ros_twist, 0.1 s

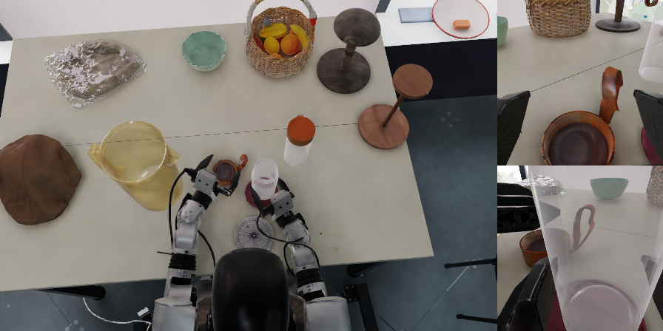R 345 -37 55, 88 48 -1, 48 -88 -1, 63. L 388 65 79, 86 -48 -15, -49 -87 0, 81. Camera -3 -5 1077, 36 1 -93, -2 -100 -1

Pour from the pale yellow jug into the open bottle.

right_twist: {linear: {x: 0.000, y: 0.000, z: 0.000}, angular: {x: 0.00, y: 0.00, z: 0.00}}
right_gripper: {position: 0.023}
left_twist: {linear: {x: -0.216, y: 0.105, z: 0.063}, angular: {x: -0.13, y: -0.56, z: 0.48}}
left_gripper: {position: 0.041}
